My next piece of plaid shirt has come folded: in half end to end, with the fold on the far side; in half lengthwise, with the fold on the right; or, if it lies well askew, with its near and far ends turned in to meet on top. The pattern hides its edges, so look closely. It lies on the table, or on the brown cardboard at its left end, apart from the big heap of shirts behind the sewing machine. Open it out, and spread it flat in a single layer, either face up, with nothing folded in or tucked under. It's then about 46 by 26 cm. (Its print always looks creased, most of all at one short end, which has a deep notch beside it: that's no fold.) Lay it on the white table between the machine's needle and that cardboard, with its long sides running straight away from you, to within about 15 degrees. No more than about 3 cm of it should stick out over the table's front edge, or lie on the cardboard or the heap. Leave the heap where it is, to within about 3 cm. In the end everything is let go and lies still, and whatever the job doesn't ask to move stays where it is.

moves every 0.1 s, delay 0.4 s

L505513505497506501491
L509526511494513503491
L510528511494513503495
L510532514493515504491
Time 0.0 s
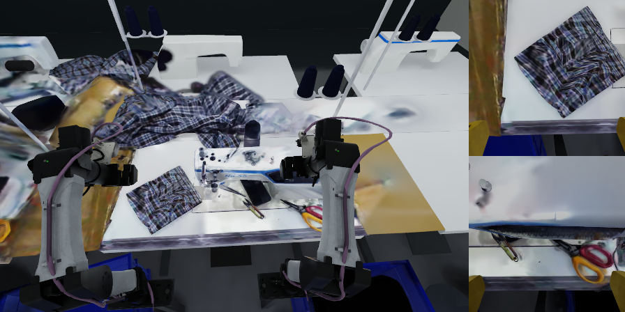C552 R555649352495589545600501509094 L409649345499590544600499506094

L511532516494517505491
L509526514495515504495
L509530515494516504491
L510532516494517505491
L509528513494515504495
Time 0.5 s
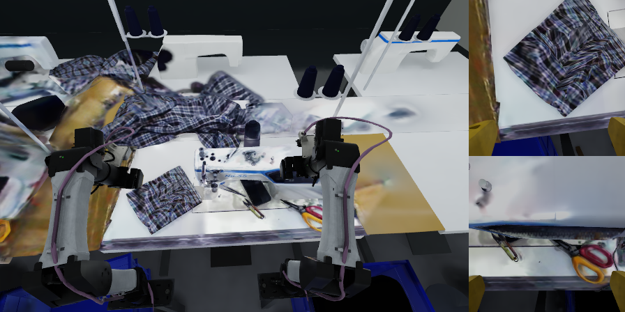C552 R555649352495589545600501509094 L413659348503593537600500492080

L511531513493516504491
L510533514493518505491
L510528511494515504495
L510532512493517504490
L511534513493518504490
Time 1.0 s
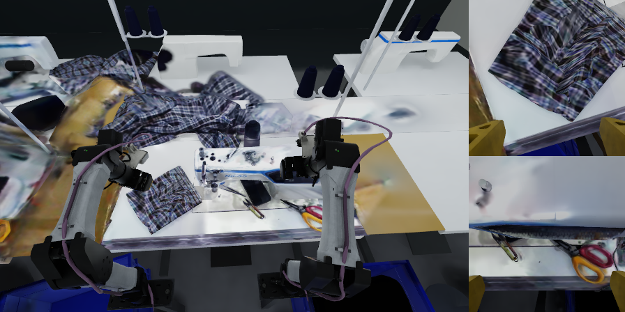C552 R555649352495589545600501509094 L417671353505596528596503472068

L509529510494515504495
L511533510492516504491
L511534511492518504491
L509529509493515504495
L509529510493516504491
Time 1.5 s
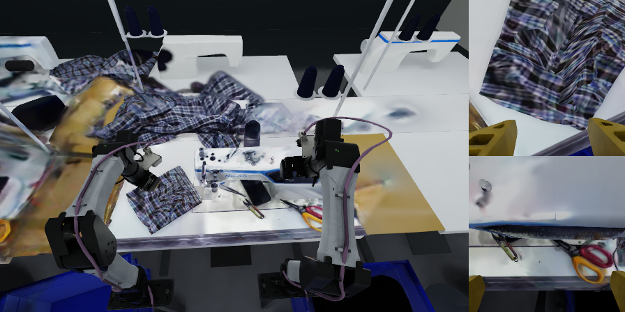C552 R555649352495589545600501509094 L421682359505598519588504453052

L509525510494515504491
L509525511494515504495
L507517508495511503500
L505512507497510502491
L504509506497509502491
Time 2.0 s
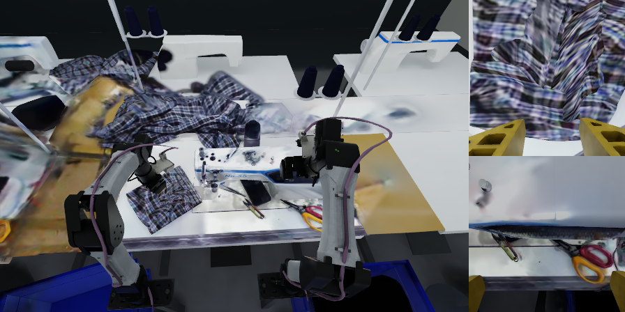C552 R555649352495589545600501509094 L425695363504600508578502437038

L505510506497508502495
L505511505496507502500
L504510503496506501500
L503508503496506501500
L503508502496506501500
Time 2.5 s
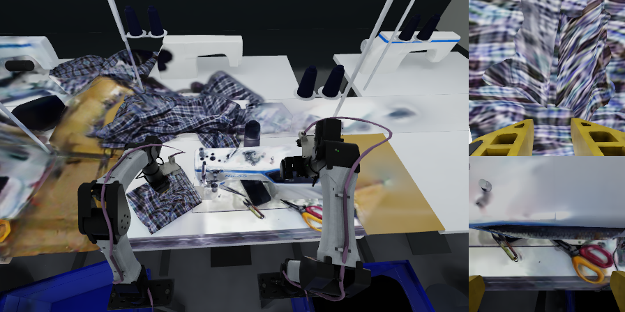C552 R555649352495589545600501509094 L427702366501600504568502427027

L504508502496506501500
L504507500496505501500
L503504499497503501500
L502502499497502501500
L501501498
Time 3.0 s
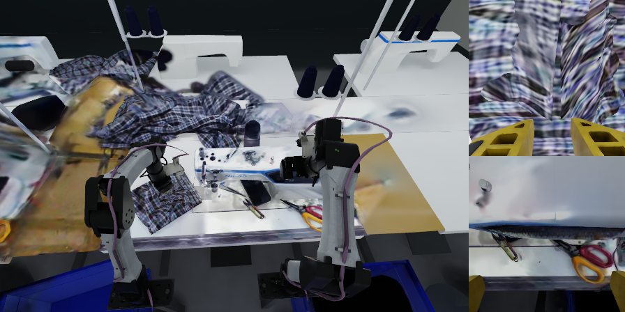C552 R555649352495589545600501509094 L428706368500600501563501422027

L501501498
L502501497
L502501497
L501501496
L500501495
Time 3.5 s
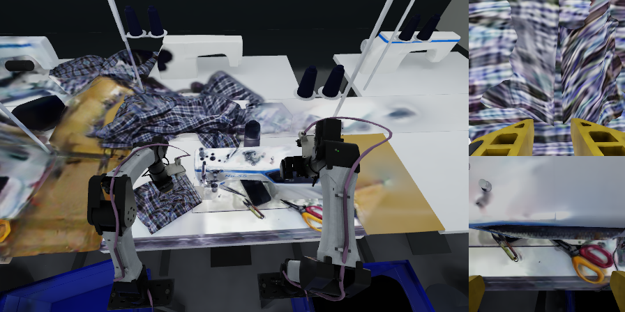C552 R555649352495589545600501509094 L429707369499600500561501421027

L500501496
L500500498
hold
hold
hold
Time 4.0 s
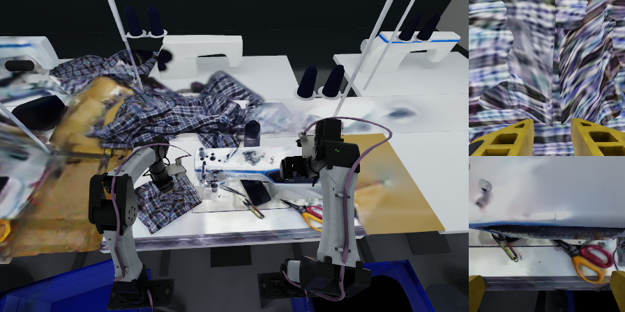C552 R555649352495589545600501509094 L429708369499600498560499420027

L500503500
L499506500
L499509501
L499512501
L499514500
L498515499
L498514499
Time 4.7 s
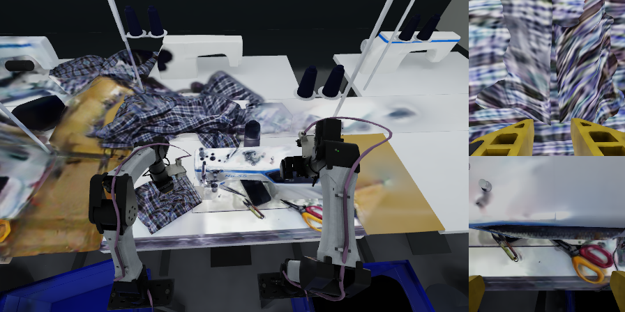C552 R555649352495589545600501509094 L429708368499600497560499420027

L498513499
L498514499
L498514499
L498515499
L497514499
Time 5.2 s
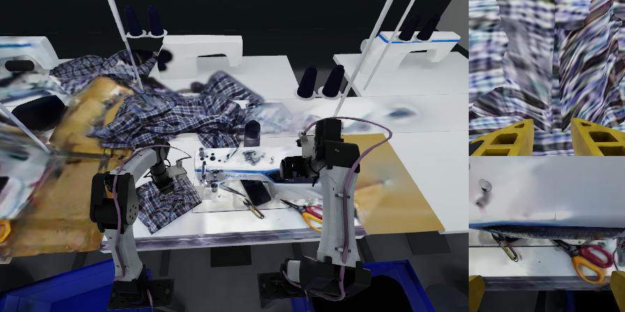C552 R555649352495589545600501509094 L429711369499600497560499420027

L497514499
L498514499
L498514499
L498514499
L498515498
